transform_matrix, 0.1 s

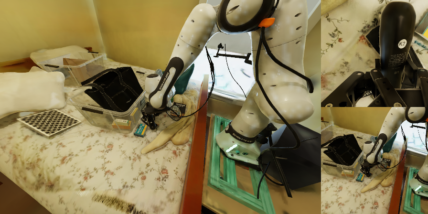R 521 19 39, 0 0 -100, 74 67 0, 42. Camera 260 490 596, 30 -72 -63, -90 -44 7
matrix: -0.674 0.739 -0.001 0.521 0.739 0.674 0.002 0.019 0.002 0.001 -1.000 0.039; gripper: 0.042

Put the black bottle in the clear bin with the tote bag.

matrix: -0.675 0.738 -0.005 0.519 0.738 0.675 0.005 0.019 0.007 0.000 -1.000 0.086; gripper: 0.003
